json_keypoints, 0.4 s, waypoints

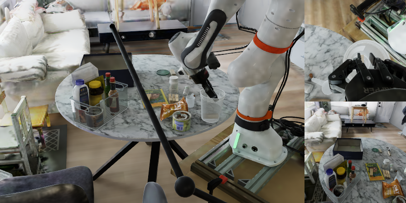R 216 -80 114, -40 -41 -82, -71 70 0, 32. Camera -421 947 751, 62 -61 -49, -70 -71 -1
{"arm": {"points": [264.9, -30.7, 212.1, 235.2, -98.4, 114.0, 197.8, -61.7, 114.0]}}

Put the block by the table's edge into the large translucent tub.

{"arm": {"points": [275.7, -24.2, 259.5, 246.0, -90.1, 160.2, 211.8, -50.9, 158.0]}}
